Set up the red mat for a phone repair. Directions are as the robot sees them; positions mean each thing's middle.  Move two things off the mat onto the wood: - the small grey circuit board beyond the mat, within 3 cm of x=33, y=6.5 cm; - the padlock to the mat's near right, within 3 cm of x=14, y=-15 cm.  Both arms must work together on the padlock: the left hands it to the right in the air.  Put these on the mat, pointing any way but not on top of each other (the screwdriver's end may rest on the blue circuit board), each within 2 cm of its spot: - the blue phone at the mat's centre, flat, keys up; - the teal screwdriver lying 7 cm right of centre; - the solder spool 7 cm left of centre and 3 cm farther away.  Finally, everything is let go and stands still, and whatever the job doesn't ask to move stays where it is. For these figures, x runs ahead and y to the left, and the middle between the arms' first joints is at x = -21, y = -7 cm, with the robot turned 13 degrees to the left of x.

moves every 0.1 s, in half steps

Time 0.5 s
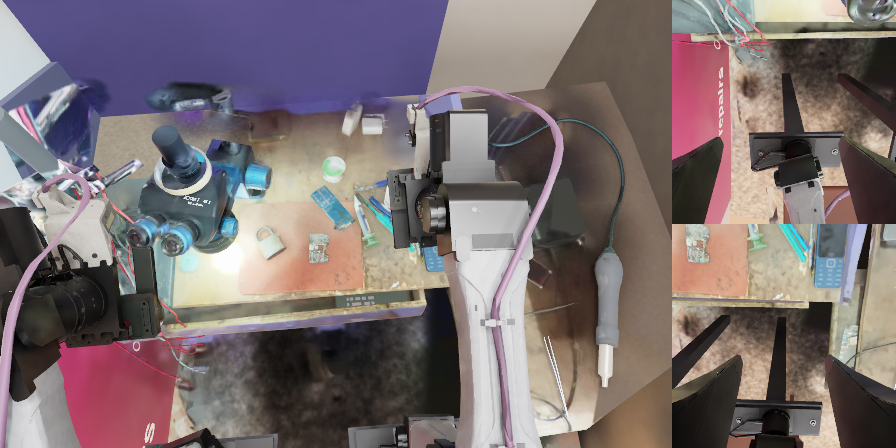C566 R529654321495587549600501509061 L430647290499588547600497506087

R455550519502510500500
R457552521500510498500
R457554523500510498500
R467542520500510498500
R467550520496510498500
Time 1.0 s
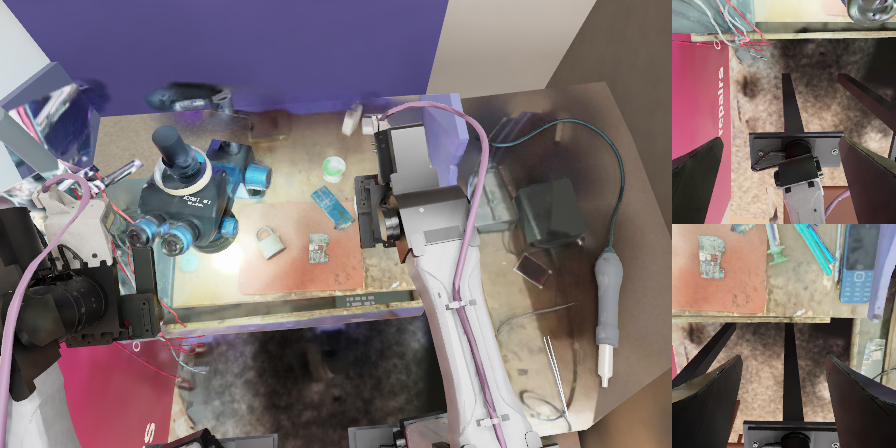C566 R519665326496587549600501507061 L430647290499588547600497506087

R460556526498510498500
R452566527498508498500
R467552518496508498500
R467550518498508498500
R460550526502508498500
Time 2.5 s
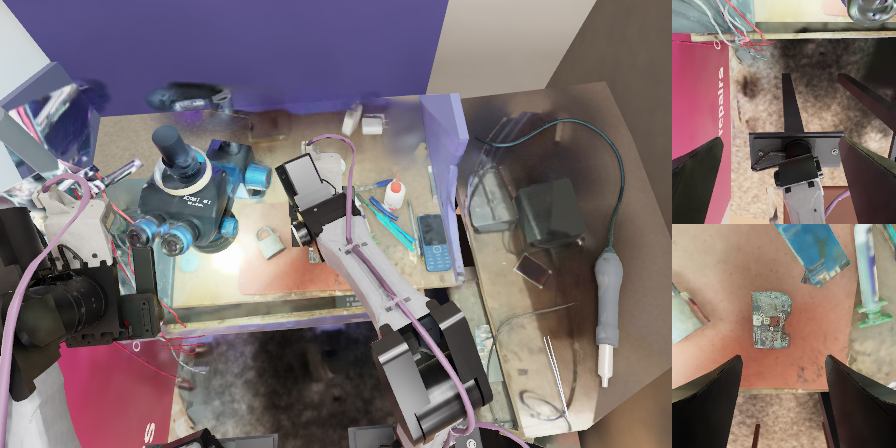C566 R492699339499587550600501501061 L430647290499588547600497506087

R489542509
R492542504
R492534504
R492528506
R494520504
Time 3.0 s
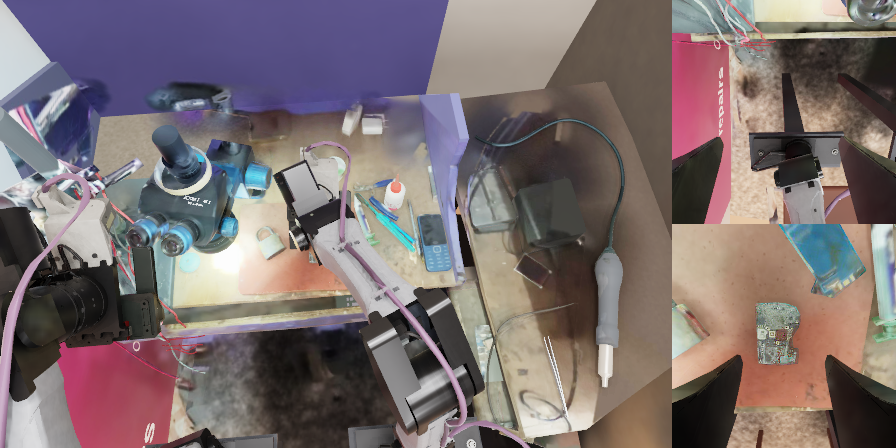C566 R490705340499586550600502500061 L430647290499588547600497506087

R496520504
R498520504504502498500
R498524506
R498524504
R498518502
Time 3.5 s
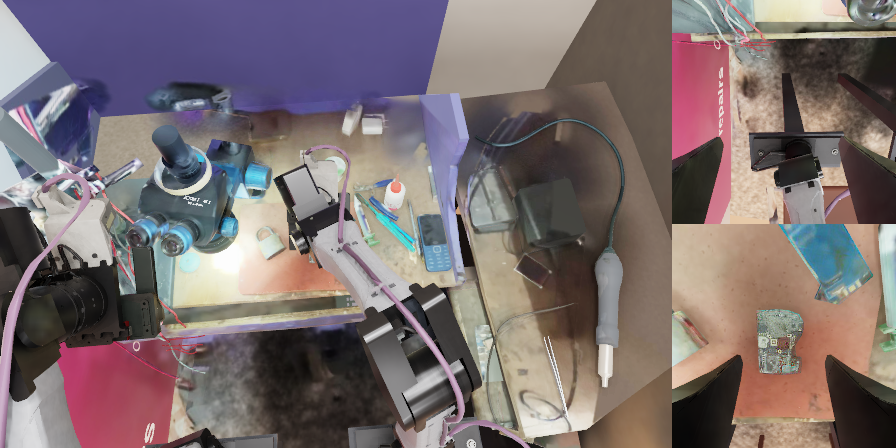C566 R490708341498586552600502500061 L430647290499588547600497506087

R500512502
R500510502
R498508502
R498508502
R498508502
R498508502
R498508502
R498508502
R498508502
R500506502
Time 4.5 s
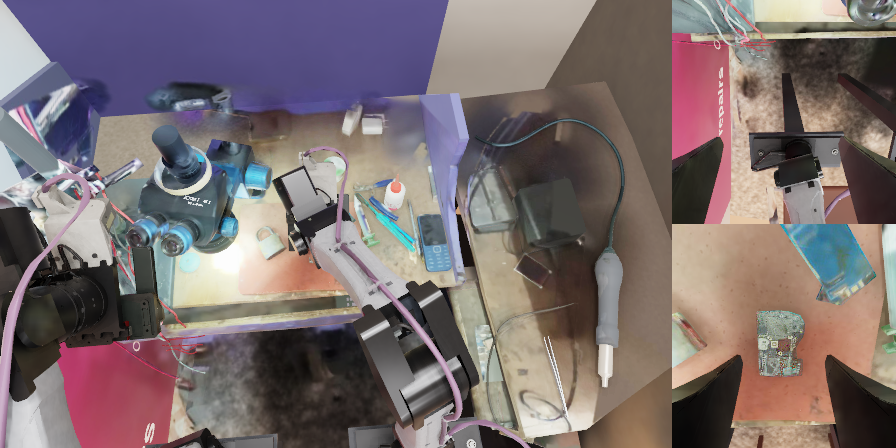C566 R489709341499586552600501500061 L430647290499588547600497506087

hold
hold
hold
hold
R498522500
R496542500502502500500
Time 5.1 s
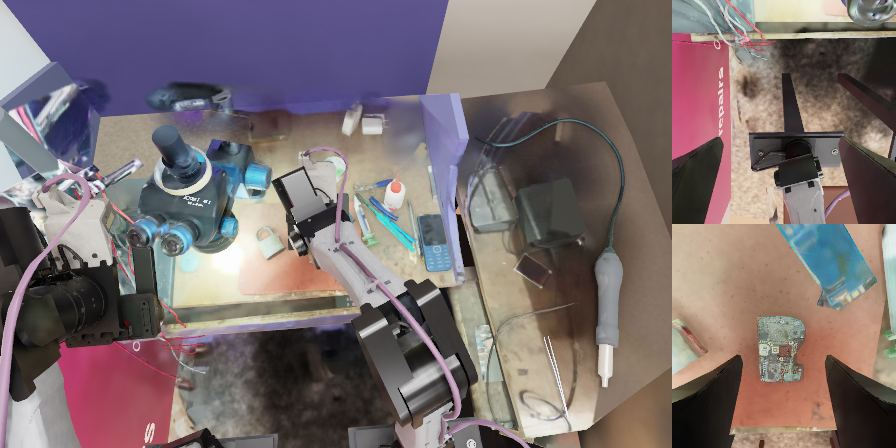C566 R489710342499585553600501499061 L430647290499588547600497506087

R498554494
R501554490
R500530494498502500460
R500512496498502500460
R502508496498502500460
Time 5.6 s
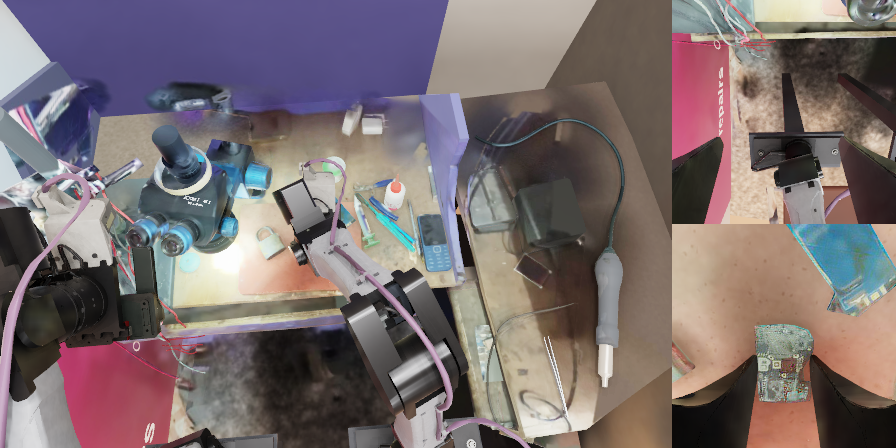C566 R488718341500585553600502498038 L430647290499588547600497506087

R502506496498502500463
R502506496498500500463
R502506496498500500463
R498460506502500502490
R493412514508500504490
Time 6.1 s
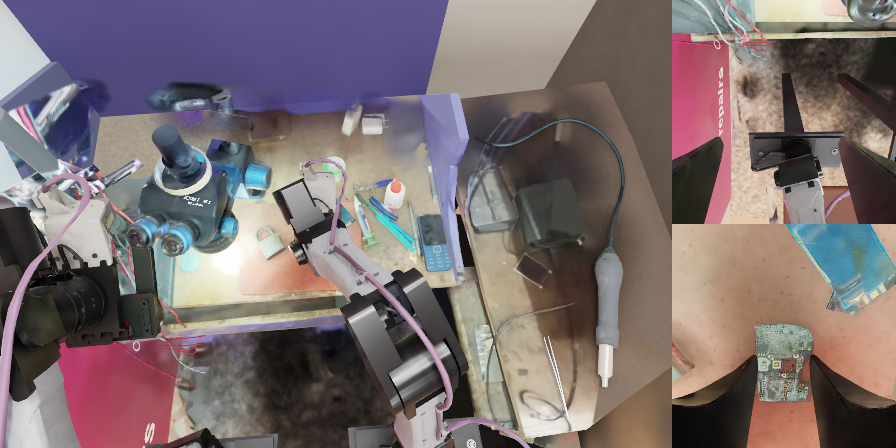C566 R489717340501586552600500498038 L430647290499588547600497506087

R496372540512490507490
R494338572521478511490
R490366566521478513490
R498422566513470509490
R498474568506462502490
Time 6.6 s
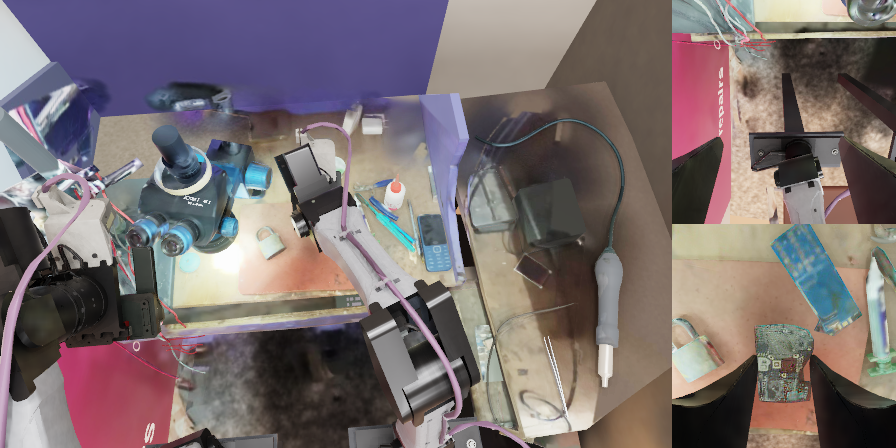C566 R489700350493582557600504506038 L430647290499588547600497506087

R498490564504462500490
R502496570502456500490
R499482580506450502490
R498470596510444507490
R498470592510442505490
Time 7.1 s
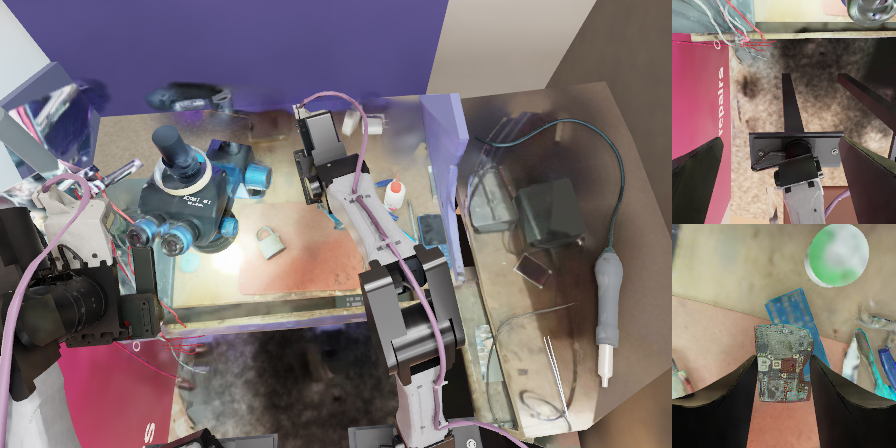C566 R491702366481582554596503529038 L430647290499588547600497506087

R494474564508452504490
R478476561506452502490
R464474568504452502490
R466474566508458504490
R453484551506462500490
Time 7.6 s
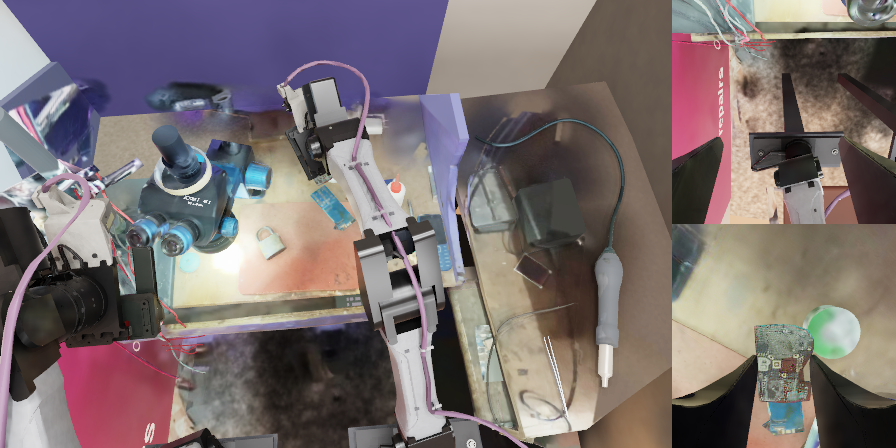C566 R487702377469582549587503550038 L430647290499588547600497506087

R439488542502466498490
R425490548502466496490
R434492530502470500490
R453514517504478502490
R475526511502486502490
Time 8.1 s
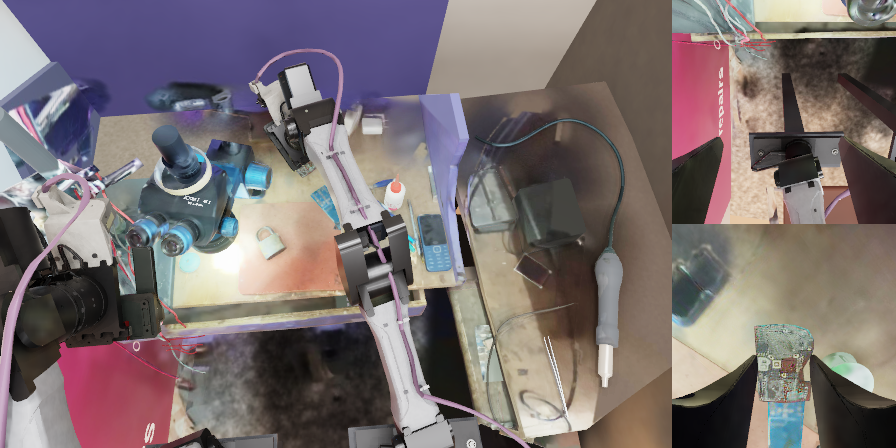C566 R478706384466585541578502562038 L430647290499588547600497506087

R485532509500490502490
R488536507500490502490
R486528507502490502490
R486520503500490502490
R488524497498492502490
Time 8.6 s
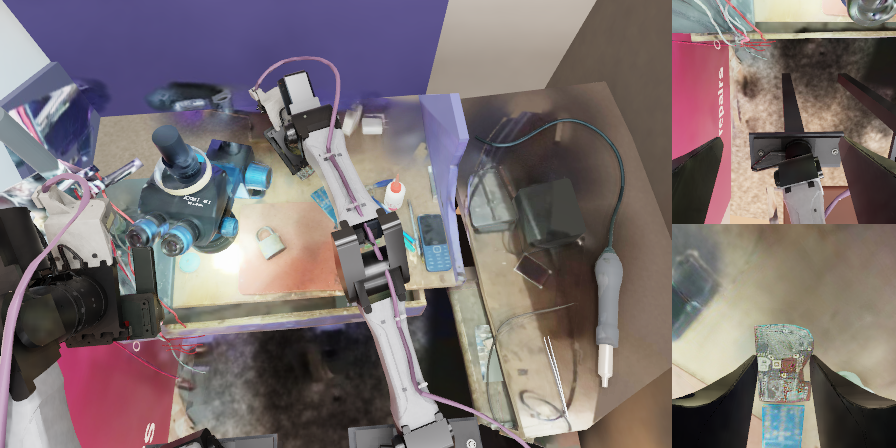C566 R477712385466585540578501563038 L430647290499588547600497506087

R490526497498494502490
R492518498500494502490
R494516496498494502490
R494516494
R494514496
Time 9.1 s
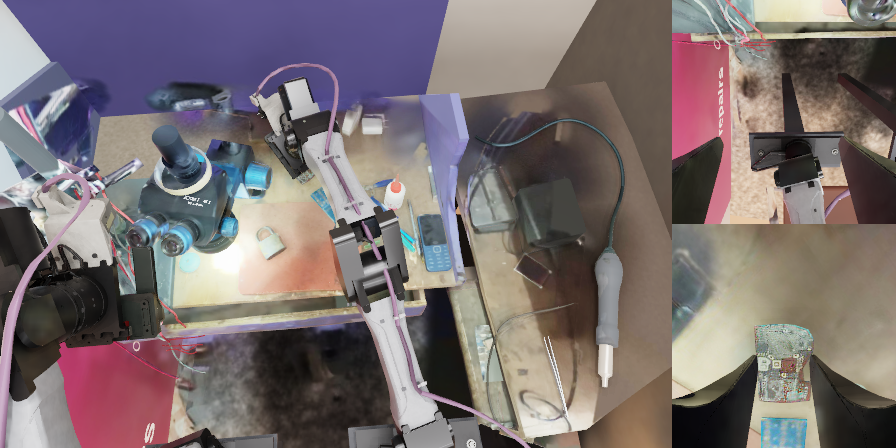C566 R477716385466585539577501563038 L430647290499588547600497506087

R494512496
R494504496
R492500498
R492500498
R492500498
R494500498
R492500498
R492500498
R492500498
R494500498
R492500498
R494500498
R494500498
R494500498
R492500498
R494500498
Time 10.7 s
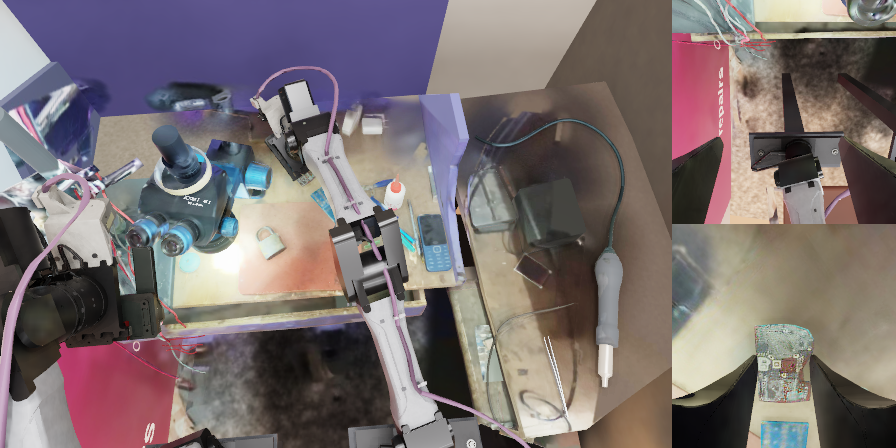C566 R477717385466586539577502564038 L430647290499588547600497506087

R494500498
R494500498
R494500498
R494500498
R494500498
R496500498
R496500498
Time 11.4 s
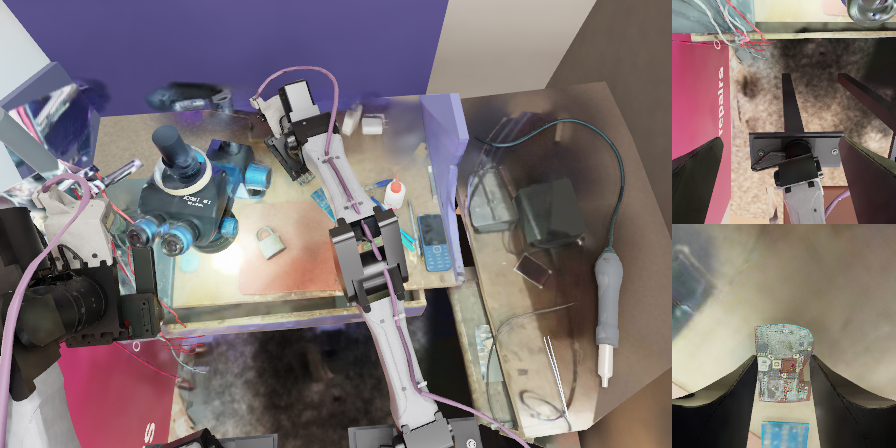C566 R476717385466586539577502564038 L430647290499588547600497506087

R496500498
hold
R494504498
R494506498
R494506498500498502518
R496506496500498502518
R496502496500498502516
R498500496
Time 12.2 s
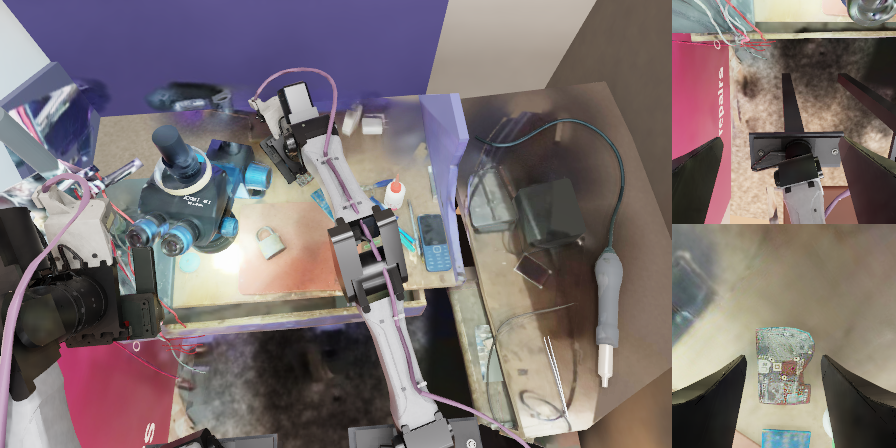C566 R475718386465585539576502565055 L430647290499588547600497506087

R500500494
R500500494
R500500494
R500482494496498500500
R500464496494498500500
R516420493502502506500
R532384496513504513500
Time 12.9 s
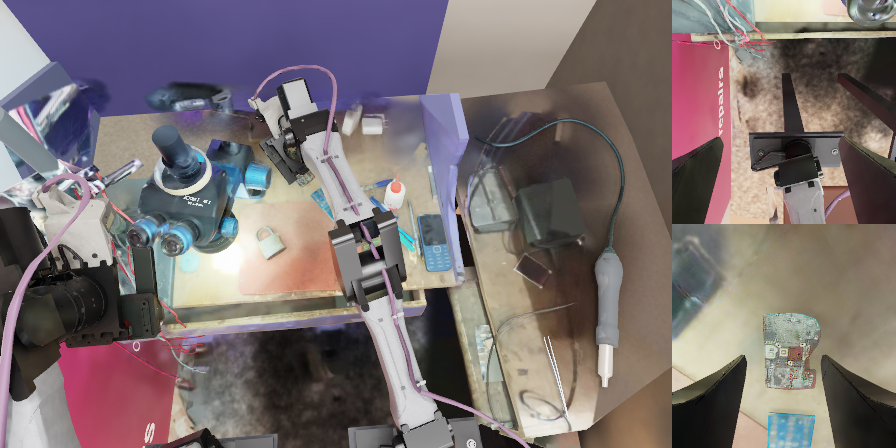C566 R476717383466587535576504565055 L430647290499588547600497506087

R555382479515506517500
R569374480523508519500
R580390475523510519500
R562424474515508515500
R556446465511506513500
